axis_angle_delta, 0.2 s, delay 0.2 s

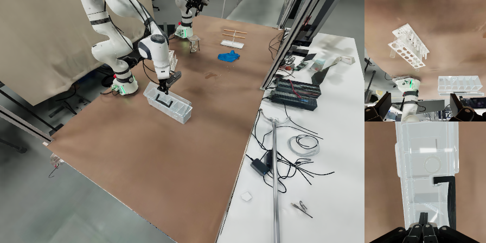R 404 -548 170, 0 0 -100, -14 -99 0, 1. L 229 154 372, -12 -70 -70, 99 -16 0, 88. Camera 859 -1113 845, -30 49 -82, 88 48 -3

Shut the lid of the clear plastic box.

right position: 0.4 1.8 -3.2; rotation: -0.43 -0.68 -0.59 0.2; gripper: 0.0
left position: 0.0 0.0 0.0
